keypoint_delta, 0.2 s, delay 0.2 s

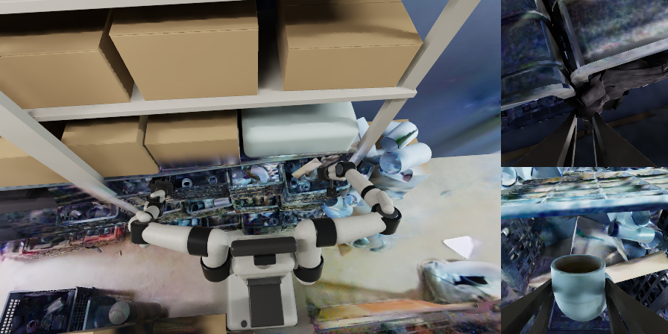R 353 1198 582, -1 94 35, -100 1 -6, 51. L -477 1229 575, -21 53 82, -96 -27 -7, 16. Camera 2209, -2 88 47, 100 2 0

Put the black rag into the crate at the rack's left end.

R543541509458501496539499500 L500501499517507501486498498
